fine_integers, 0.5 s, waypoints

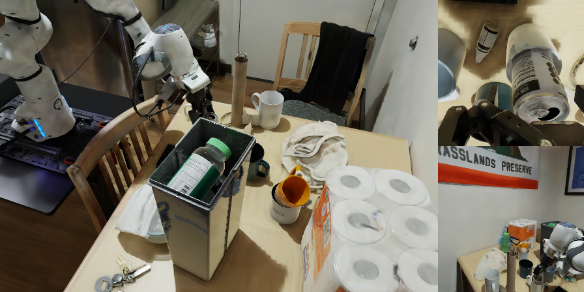R 558 110 127, 34 3 -94, -10 100 0, 88. Camera 871 -717 891, -23 68 -70, 95 33 1
55800,10993,12718,-1387,27946,202,8760

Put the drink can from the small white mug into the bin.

55781,10879,12752,-1449,27912,229,5722
